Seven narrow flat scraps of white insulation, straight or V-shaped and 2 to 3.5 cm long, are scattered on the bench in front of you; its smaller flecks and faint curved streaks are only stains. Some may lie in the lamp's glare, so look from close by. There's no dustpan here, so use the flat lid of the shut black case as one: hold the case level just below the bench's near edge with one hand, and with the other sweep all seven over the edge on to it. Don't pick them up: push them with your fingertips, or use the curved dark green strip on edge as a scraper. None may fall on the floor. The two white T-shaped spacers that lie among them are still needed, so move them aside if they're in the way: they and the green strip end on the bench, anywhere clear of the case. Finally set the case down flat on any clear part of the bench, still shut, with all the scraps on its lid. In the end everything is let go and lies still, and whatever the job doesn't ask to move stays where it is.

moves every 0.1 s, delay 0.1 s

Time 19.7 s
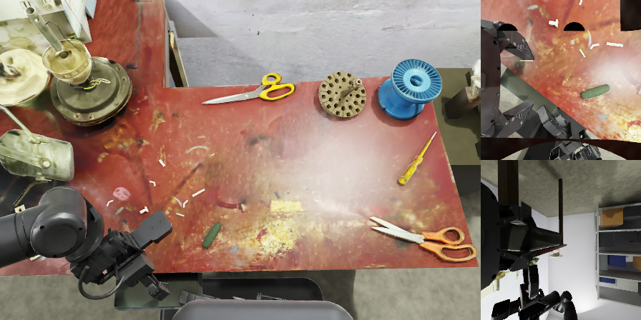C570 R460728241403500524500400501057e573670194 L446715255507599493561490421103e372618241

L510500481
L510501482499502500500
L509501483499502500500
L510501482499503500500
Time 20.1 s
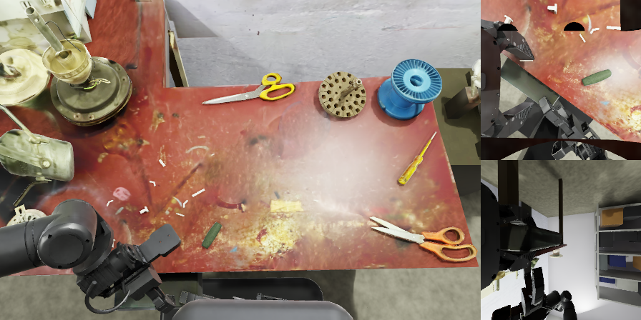C570 R460728241403500524500400501057e573670194 L450715249507599492558490419103e373620242

L510500481
L510500481
L509501482
L510501482
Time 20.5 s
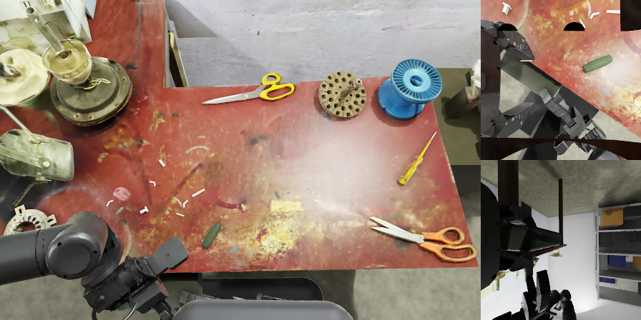C570 R460728241403500524500400501057e573670194 L453715243507599492557490418103e374622243

L506491487
L502482493
L492485513
L484491526
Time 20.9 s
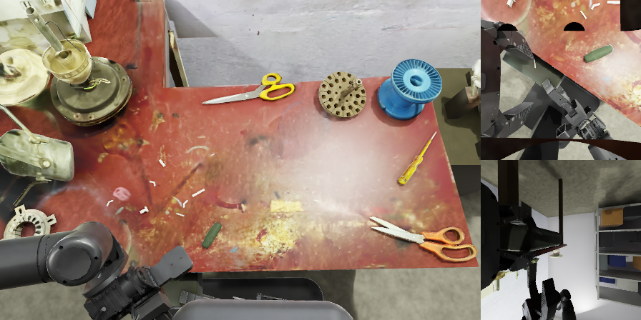C570 R460728241403500524500400501057e573670194 L455711239507599490556487418103e374622243

L479494533
L479495533
L479497533
L479499533
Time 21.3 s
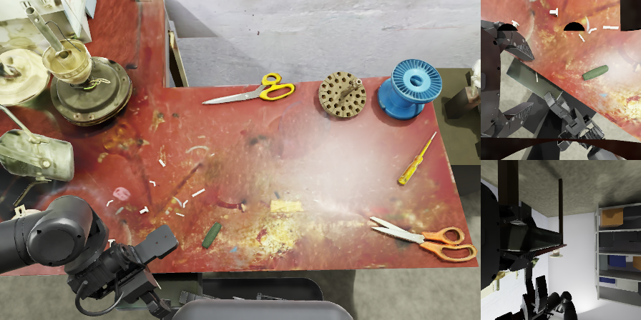C570 R460728241403500524500400501057e573670194 L447708251507599490556487418102e372616241

L479500533
L480500532
L480500531
L479500531
